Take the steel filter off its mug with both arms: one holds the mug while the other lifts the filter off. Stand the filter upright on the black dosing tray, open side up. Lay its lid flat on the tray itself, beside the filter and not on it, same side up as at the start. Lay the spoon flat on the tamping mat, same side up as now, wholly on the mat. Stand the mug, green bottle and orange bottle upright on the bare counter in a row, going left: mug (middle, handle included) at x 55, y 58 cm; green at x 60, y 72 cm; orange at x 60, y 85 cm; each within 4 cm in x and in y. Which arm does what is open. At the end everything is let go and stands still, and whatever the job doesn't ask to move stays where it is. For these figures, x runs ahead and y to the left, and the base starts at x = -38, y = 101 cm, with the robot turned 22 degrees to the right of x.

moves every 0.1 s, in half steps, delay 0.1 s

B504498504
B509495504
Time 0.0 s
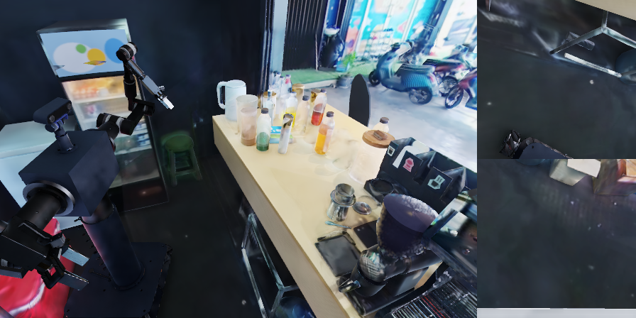C535 R406650335556583503549469419086 L402648579557582501547468418086 E500517

B513493504
B516491505
B516491505
B516491506
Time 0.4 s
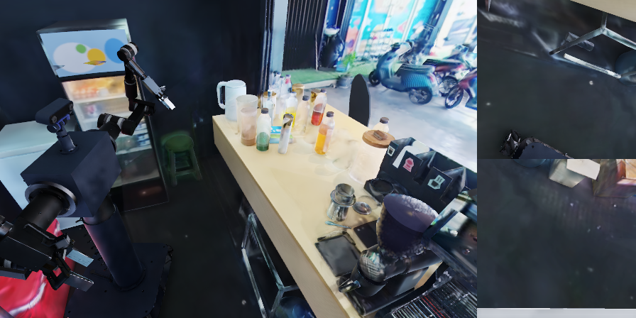C535 R410650334556583503550469419086 L404648579557582501548468418085 E500517

B516491506
B517491506
B517491506
B517491506
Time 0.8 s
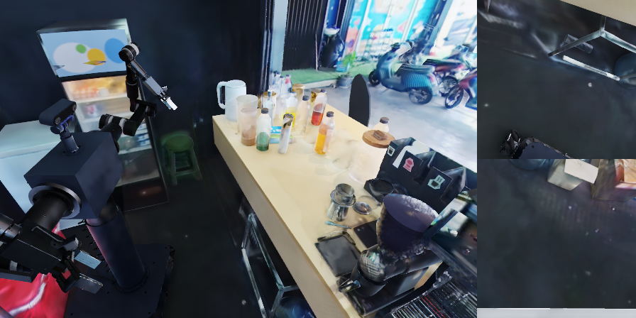C535 R415650333556583504551469420086 L407648577557582502549468419085 E500517

B517490506
B516490505
B516490505
B516491506
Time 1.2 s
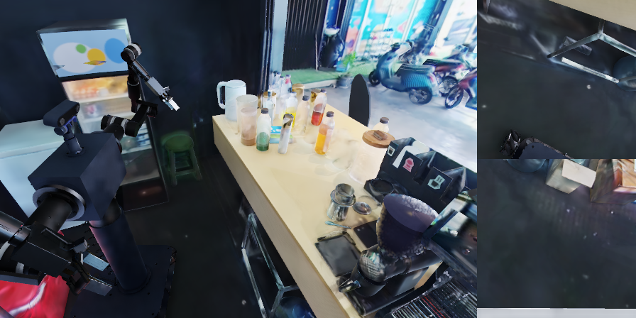C535 R421650331556583504552469420086 L410648576557582503550468420085 E500517

B517491506
B517491506
B517491506
B517490505
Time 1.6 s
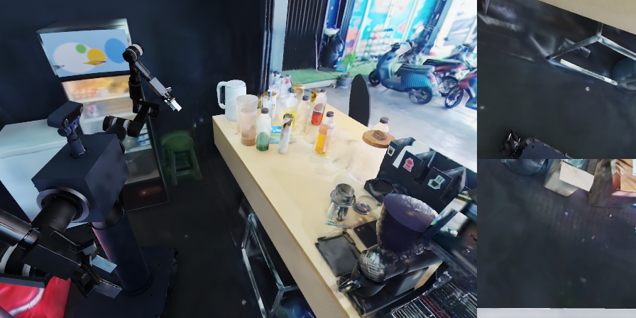C535 R427650330556583505553469421086 L413648575557582503551468420085 E500517

B516490505
B516490506
B516491506
B517491506
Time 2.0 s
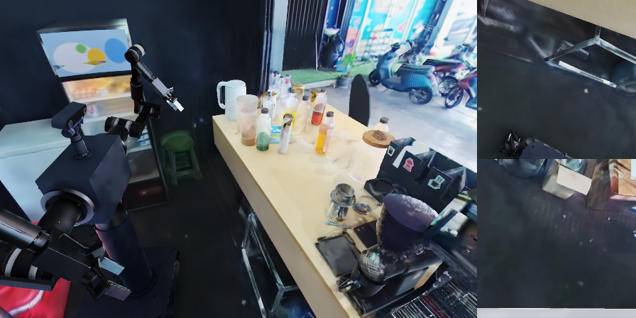C535 R433650329556583506553469421086 L416648573557582504552468421085 E500517

B517491506
B517491505
B517490505
B516490506
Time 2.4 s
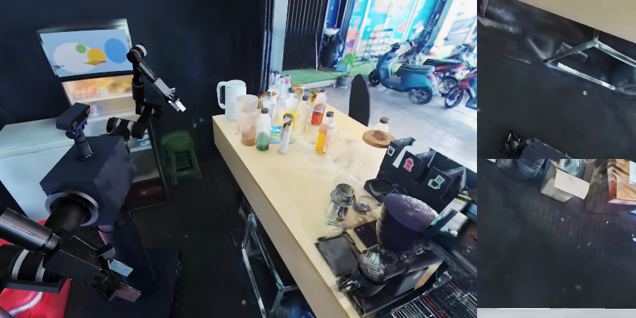C535 R439650328556583506554469422086 L420648572557582504552468421085 E500517

B516490506
B516491506
B517491506
B517491505
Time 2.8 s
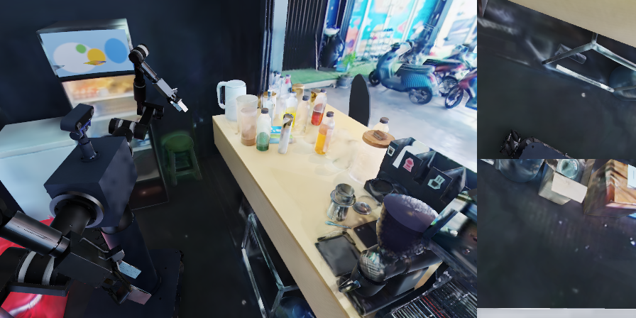C535 R445650327556583507555469423086 L423648571557582505553468422085 E500517

B517491505
B517490506
B516491506
B516490506
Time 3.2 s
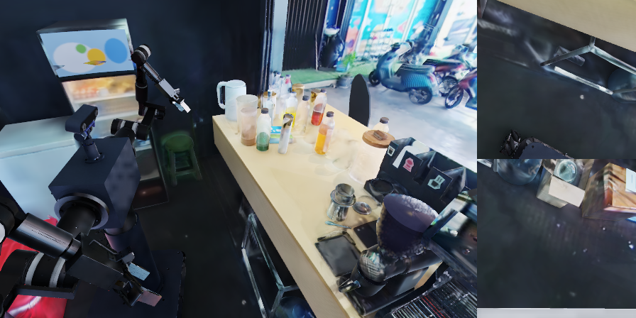C535 R451650326556583507556469423086 L426648570557582506554468422085 E500517

B516491506
B516490505
B517491505
B517490506
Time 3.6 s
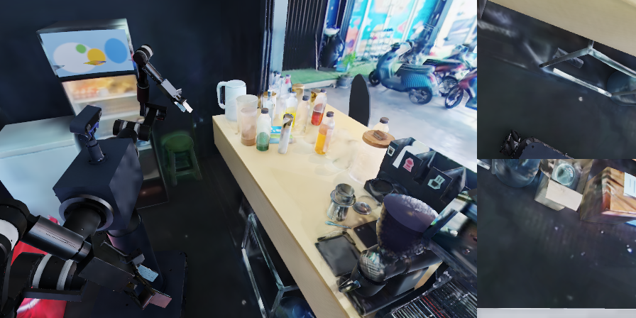C535 R456650325556583508557469424086 L429648568557582506555468423085 E500517

B517491506
B517490506
B516491506
B516491505
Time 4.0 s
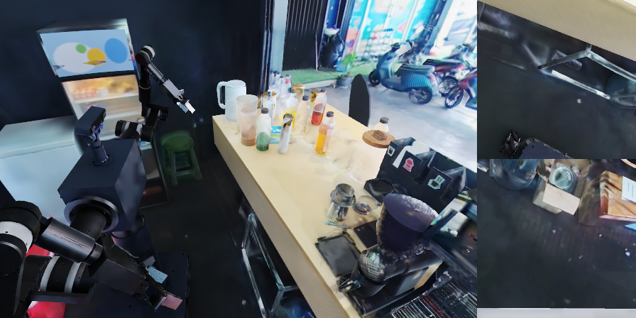C535 R462650324556583509558469424086 L432648567557582507556468424085 E500517

B516491505
B517490506
B517490506
B517490506
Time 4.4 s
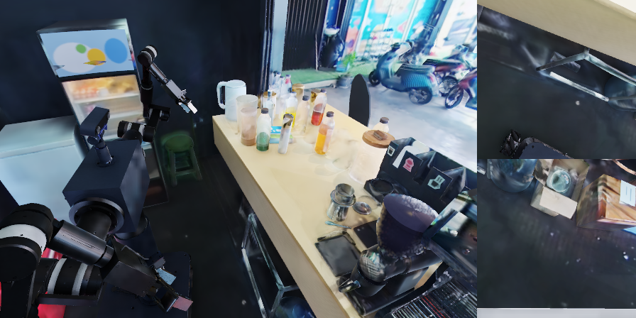C535 R468650324556583509559469425086 L436648566557582508557468424085 E500517

B517490506
B516491505
B516491505
B516491506
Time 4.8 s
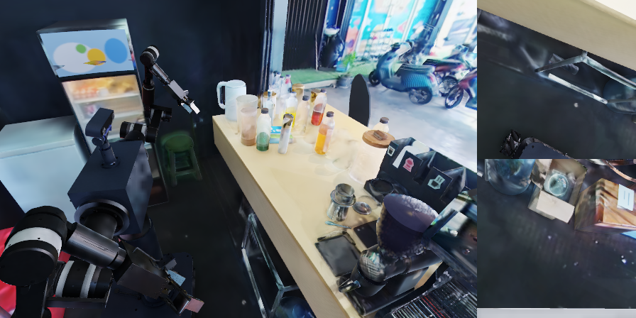C535 R474650323555583510559469426086 L439648565557582508558468425085 E500517

B516491506
B517490506
B517490506
B517490505
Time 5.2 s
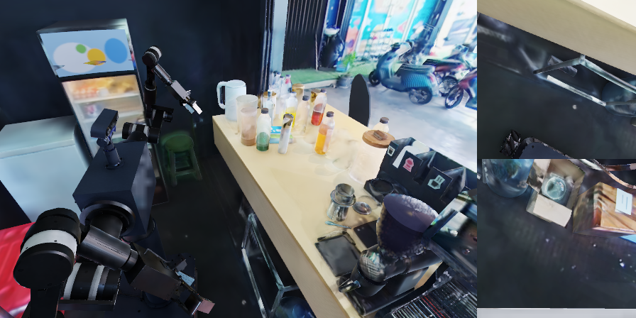C535 R480650322555583511560469426086 L442648564557582509558468426085 E500517

B517490505
B516491506
B516491506
B516491506
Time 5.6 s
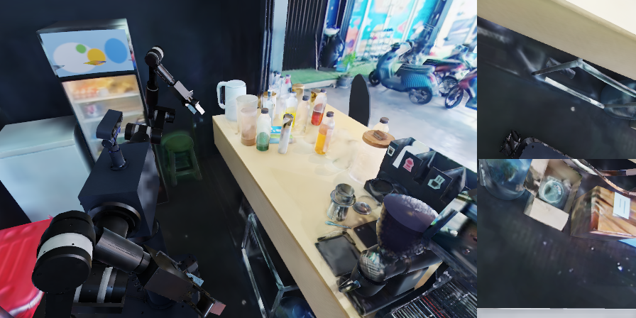C535 R486650322555583511561469427086 L445648563557582509559468426085 E500517

B516491506
B517490505
B517490505
B517490506
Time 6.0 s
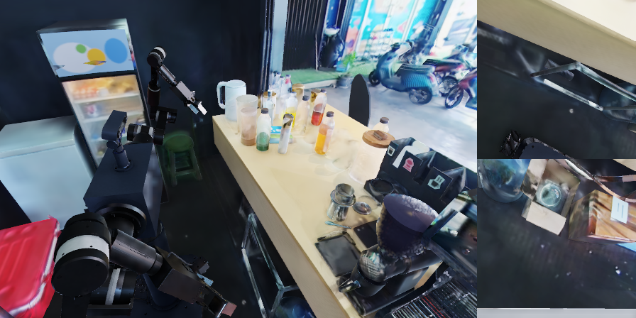C535 R492650321555583512562469428086 L449648562556582510560468427085 E500517

B517490506
B516491506
B516491506
B516491506
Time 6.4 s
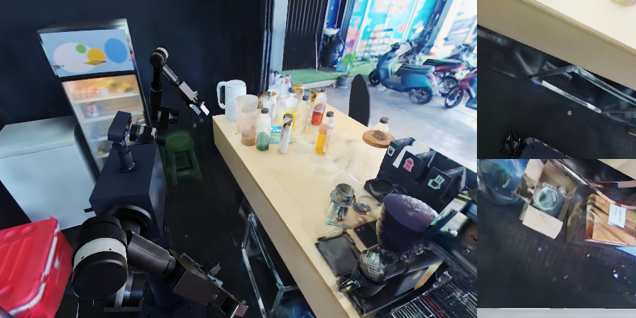C535 R498650321555583512563469428086 L452648561556582511561468428085 E500517

B516491505
B517490505
B517490505
B517490506
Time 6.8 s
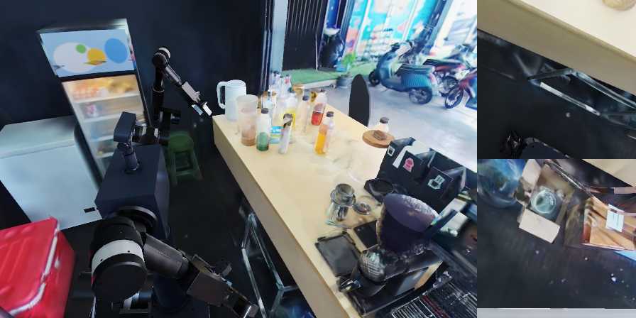C535 R504650320555583513563469429086 L455648560556582511562468428085 E500517

B517490506
B516491506
B516491506
B516491506
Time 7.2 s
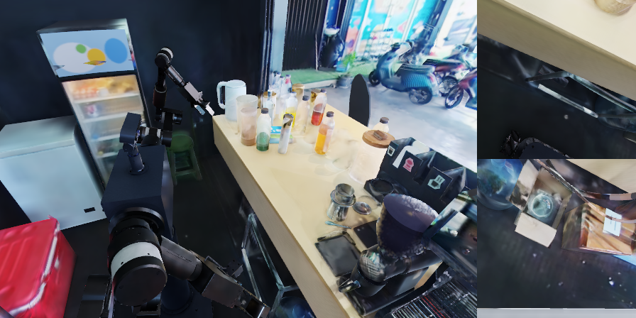C535 R510650320555583514564469430086 L459648559556582512562468429085 E500517

B516490506
B517490505
B517490505
B517491505
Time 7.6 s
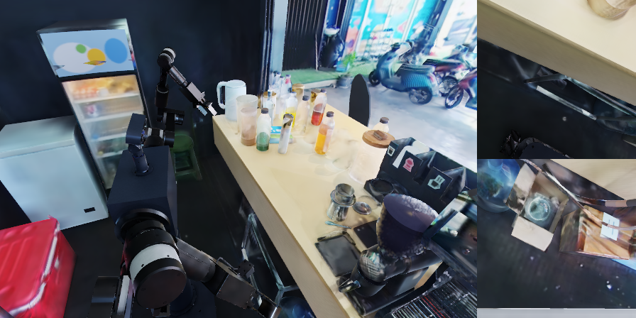C535 R516650320554583514565469431086 L462648559556582513563468430085 E500517

B516491506
B516491506
B516490506
B516490506
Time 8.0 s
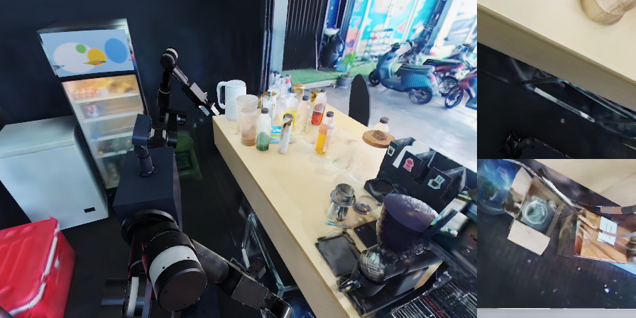C535 R522650320554583515566469431086 L465648558556582513564468430085 E500517

B517490506
B517490505
B517491505
B516491506
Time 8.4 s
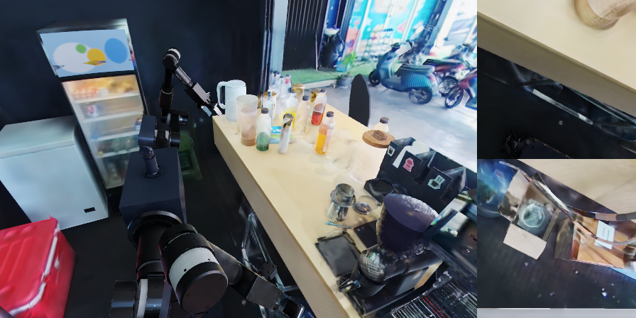C535 R528650319554583515567469432086 L469648557556582514565468431085 E500517

B516491506
B516490506
B516490506
B517490506
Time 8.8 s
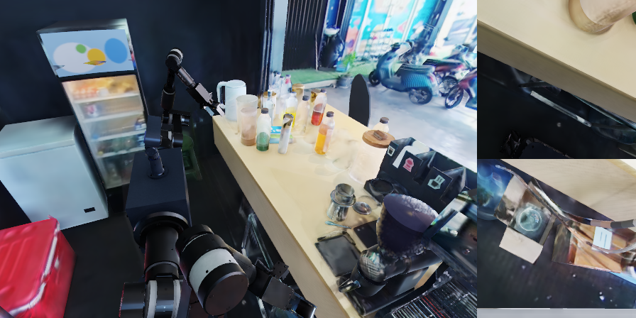C535 R534650320554583516567469433086 L472648556555582514566468432085 E500517

B517490505
B517491505
B516491505
B516491506
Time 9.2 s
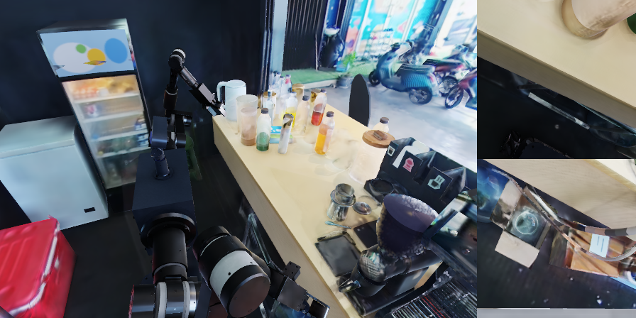C535 R540650319554583517568469434086 L475648556555582515566468432085 E500517

B516490506
B516490506
B516490506
B517490506
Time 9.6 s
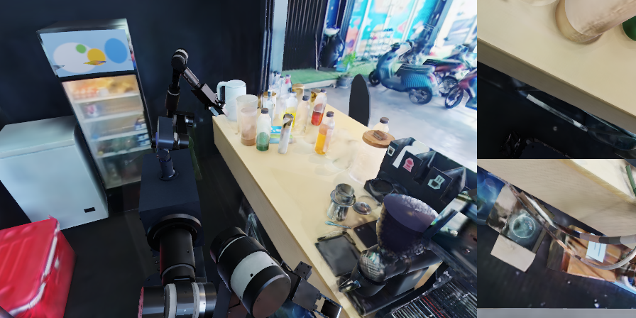C535 R546650320554583517569469434086 L478648555555582516567468433085 E500517

B517491506
B517491505
B516491505
B516490505
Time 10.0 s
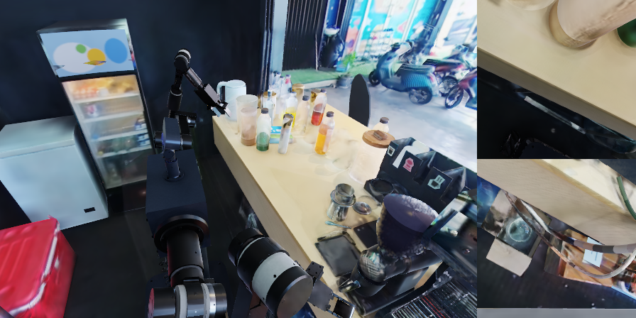C535 R552650320553583518569469435086 L482648555555582516568468434085 E500517

B516490506
B512493504
B508495503
hold
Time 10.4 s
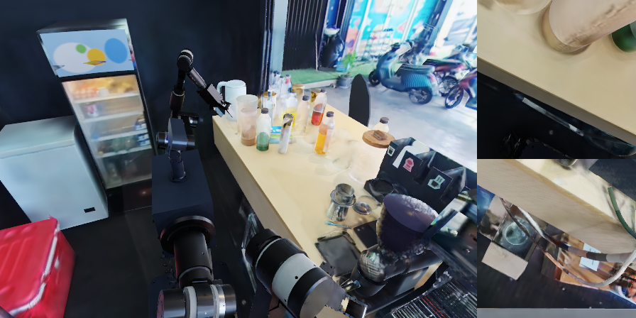C535 R557650320553583518570469436086 L485648554555582517568468435085 E500517

hold
hold
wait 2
R500496513502504501500 L512498483502506501500
R499490525506508500500 L521496467504512499500
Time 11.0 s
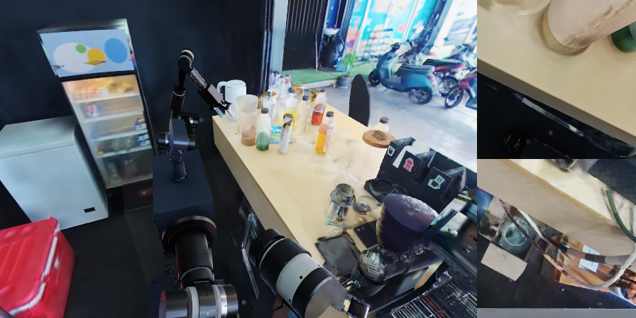C535 R558650320553583518570469435086 L486648553555582517568468434085 E500517

R499486539508510500500 L539494434511522499500
R498482548510514501500 L557492409515532500500
R499476560511518499500 L562492398516536501500
R499474571513520500500 L563492396516536501500
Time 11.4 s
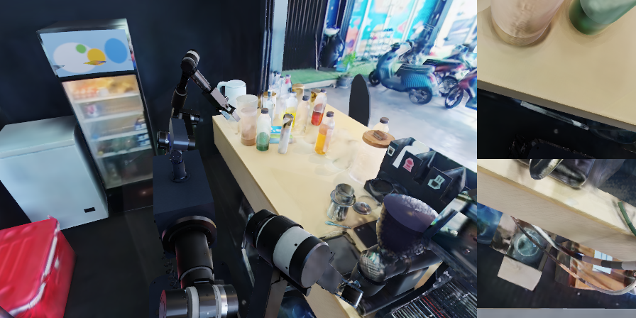C535 R558647329555582519562475426086 L495646538558581513554473420085 E500517

R498472577515520500500 L563492394515536500500
R498472577515522500500 L563490394515536500500
R500472577515522500500 L563492394516538501500
R503472578515522500500 L564492394517538499500
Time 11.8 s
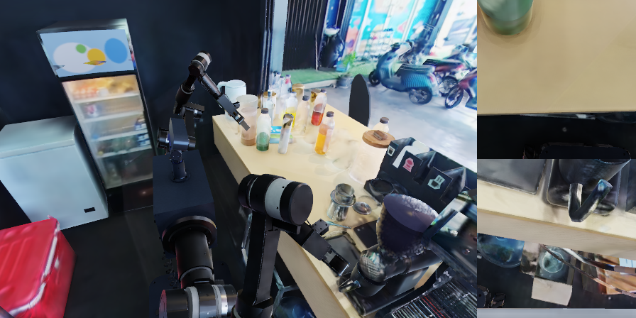C535 R558641345558579518548485414086 L509644515560579506530484406085 E500517

R506474577515522500500 L565498394515536498500
R508474578516524501500 L565502394516536501500
R521474575513516498500 L567508395515534498500
R530476572507508496500 L569514398512532495500
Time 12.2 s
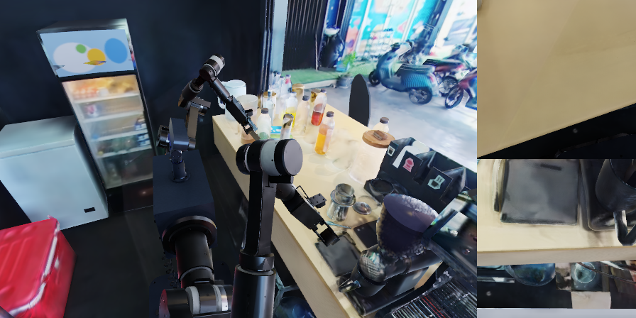C535 R560635362561577518532497405086 L523643493562579498502495400085 E500517

R539478566506506495500 L569522402505524485500
R543480565504504493500 L572526401497516476500
R550482561504502493500 L570532406495516475500
R553484560502498494500 L572536407495516475500
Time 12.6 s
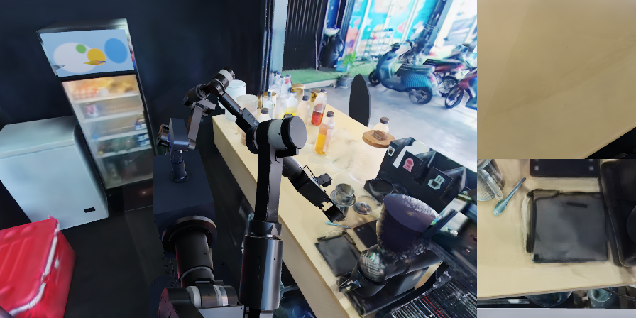C535 R568630376565574519528500404086 L539648471570570488485498401085 E500517

R557486555502498494500 L572542409494514477500
R558486551500498494500 L571544411495514475500
R552488543500498494500 L571546411495516475500
R543492536 L572546409495516475500
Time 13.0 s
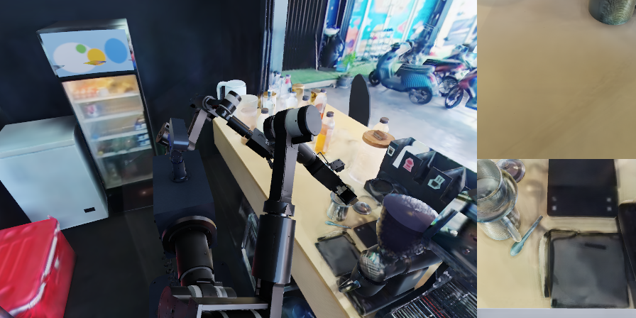C535 R581626387568570521529500404086 L555656452580555477475497403085 E500517

R534494527501498496500 L568544412495514475500
R527494523 L567546410497516476500
R514496510 L549534434498512485500
L529522459498506491500
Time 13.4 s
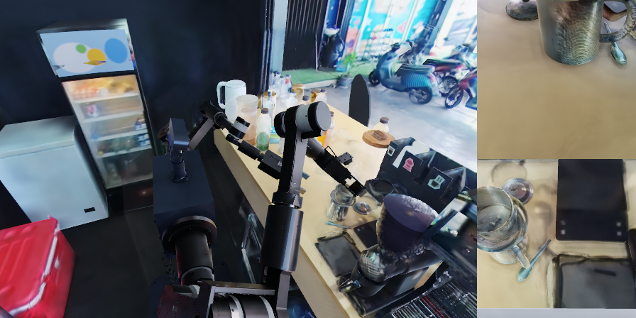C535 R587625393569569522530500405086 L570666434586540467464499407085 E500517

L515512479499504496500
L502504494
hold
hold
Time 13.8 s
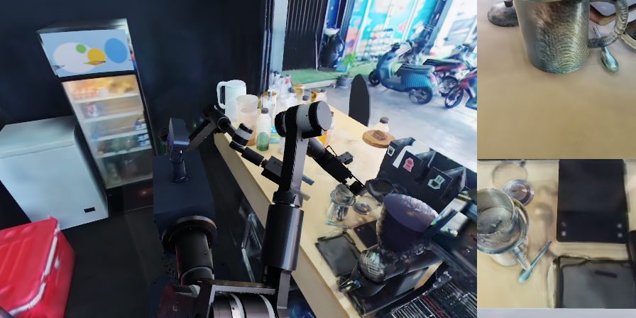C535 R588624393569569522530500405086 L573668430586537465462499407085 E500517

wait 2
R505510512500506500500 L518506495497508495500
R512518522501512498500 L536514492496516493500
R522530538501518498500 L559524491493526489500
R529540550500526500500 L579530488490534486500
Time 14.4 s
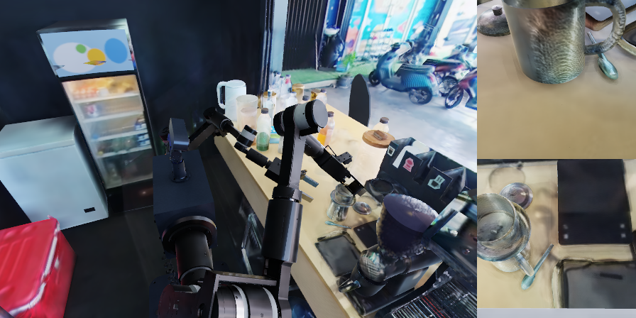C535 R590627396571568518523501403086 L578669428584532455453500412085 E500517

R530550559498530499500 L571528488492522491500
R532554566498530499500 L556518479493512496500
R531552562498528499500 L545514468496508499500
R528548559499526498500 L543510467
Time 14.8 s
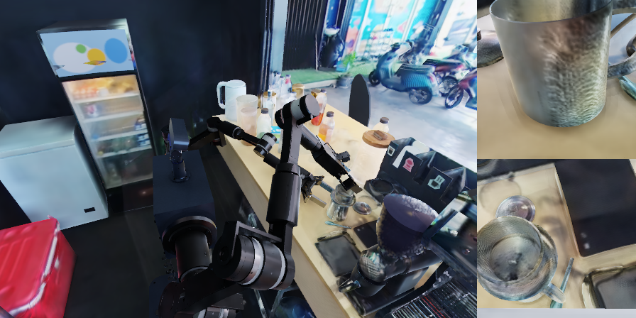C535 R597637409574567502501501400086 L593674425578525442440500420085 E500517

R520536544498520499500 L536506471
R514526529500514500500 L528506471
R505512516500508500500 L517504484500500500460
R501504504 L504502495500500500460
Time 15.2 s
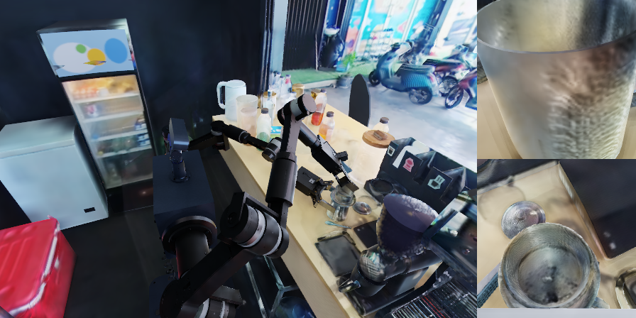C535 R601643417574567491487501401086 L600675419577524441440499420081 E500517

L500500500500500500460
L500500500500500500460
L500500500500500500460
L500500500500500500460
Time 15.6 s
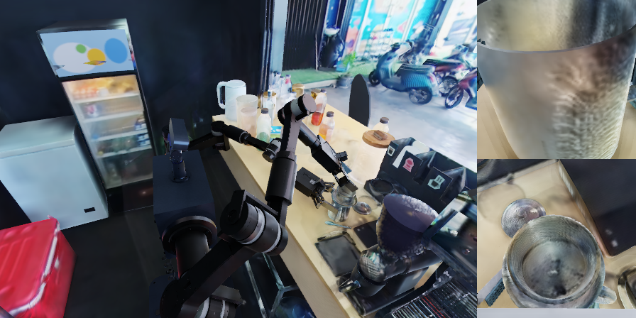C535 R601644417573567491487501401086 L600676419577524441440499420075 E500517

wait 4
R501520502
R501540502500498500500
R502550501
R502550501
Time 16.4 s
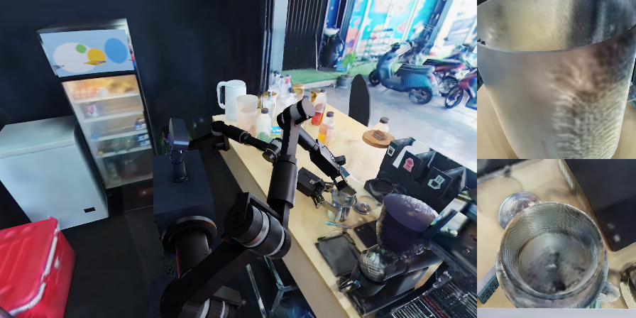C535 R601649417573567490487500401086 L600676419577524441440499420075 E500517

R502544501
R502538499
R500520500498500499460
R500506500498500499460
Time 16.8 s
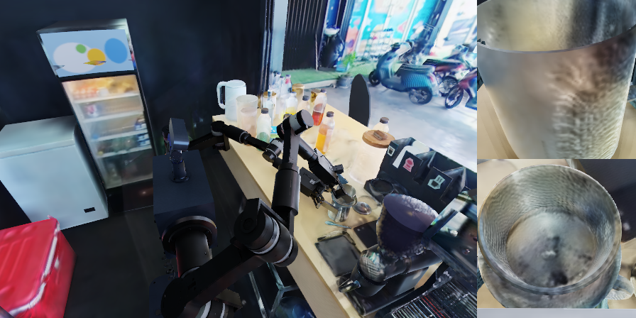C535 R602658417573567490487500401081 L600676419577524441440499420075 E500517

R500502500500500500460
R500500500500500500460
R500500500500500500460
R500500500500500500460
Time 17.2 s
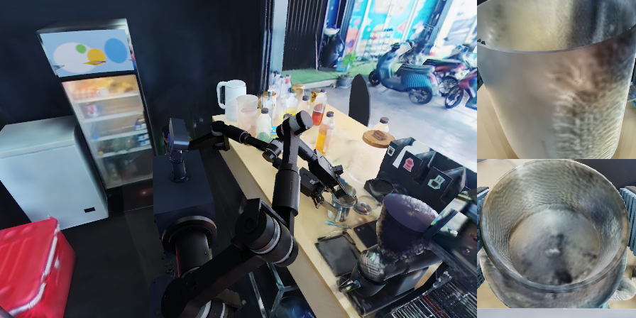C535 R602658417574567490487500401065 L600676419577524441440499420075 E500517

R500480500
R500460500
R500452500
R500454500
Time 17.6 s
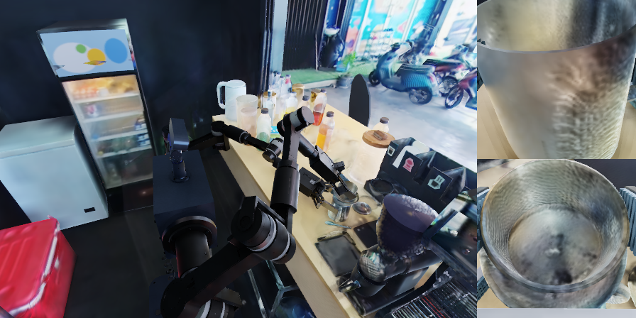C535 R602653417574567490487500401065 L600676419577524441440500420075 E500517

R500474500
R498494501
hold
hold
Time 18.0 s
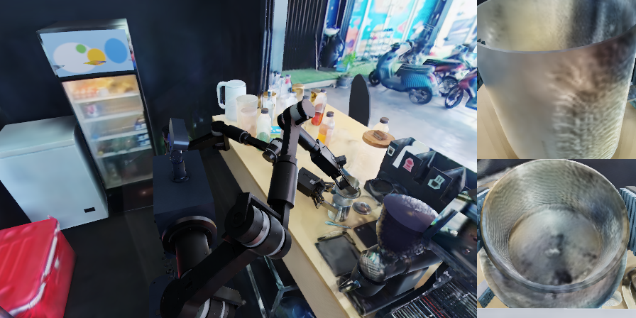C535 R602648417574567490487500401065 L600676419577524441440500420075 E500517

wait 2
R518506489 L496488507
R534512477500504500490 L493474517
R564524455502508501490 L477476533500488500490
R589534441502510501490 L462484543500476500490
R600540434500512500490 L451486558506468495490
